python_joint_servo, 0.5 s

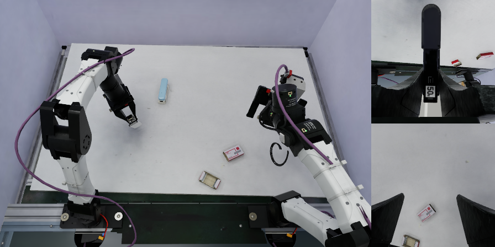R joints 18 56 55 -37 18 29, 286 -255 219, 81 -8 -58, -23 -95 -20, 94. L joints -10 112 99 -81 17 -36, 310 192 134, -10 -26 -96, 47 -86 18, 24. Camera -175 12 948, 49 -1 -87, 0 -100 1
right.servo_j([0.307, 0.982, 0.960, -0.645, 0.317, 0.502])
right.gripper.move(0.094)
left.servo_j([-0.169, 1.947, 1.722, -1.413, 0.290, -0.622])
left.gripper.move(0.024)

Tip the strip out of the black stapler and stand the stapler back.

left.servo_j([-0.252, 1.902, 1.584, -1.522, 0.480, -0.836])
left.gripper.move(0.000)
